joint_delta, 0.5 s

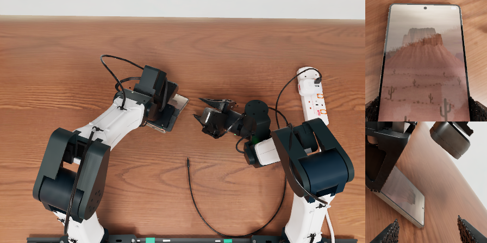R joints 18 117 37 66 -40 -46, 382 -19 93, 51 83 -21, 72 -29 63, 53. L joints -22 109 67 -27 7 4, 378 91 53, 29 -23 -93, -46 -89 8, 78. Camera 25 30 904, 36 0 -93, 1 -100 0

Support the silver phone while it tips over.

R516540549484509497499 L522690950067545557489
